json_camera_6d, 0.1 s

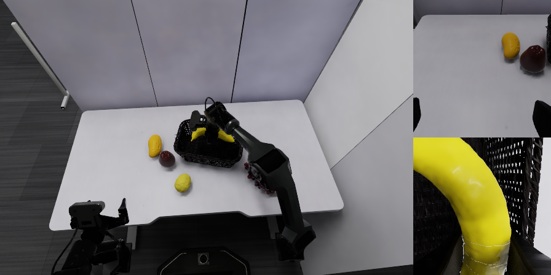R 22 -25 972, -5 27 96, 22 -94 27, 33. L -312 208 698, -10 -44 89, 99 -4 9, 100. Camera 925, 0 -55 -84
{"right": {"position": [0.022, -0.025, 0.972], "rotation": [-0.974, -0.228, 0.017, 0.223, -0.936, 0.273], "gripper": 0.033}, "left": {"position": [-0.312, 0.208, 0.698], "rotation": [0.007, -0.898, -0.439, 0.995, -0.037, 0.093], "gripper": 0.100}}

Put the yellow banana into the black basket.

{"right": {"position": [0.018, -0.005, 1.009], "rotation": [-0.977, -0.206, 0.059, 0.214, -0.925, 0.314], "gripper": 0.000}, "left": {"position": [-0.312, 0.207, 0.698], "rotation": [0.007, -0.898, -0.440, 0.995, -0.037, 0.093], "gripper": 0.100}}
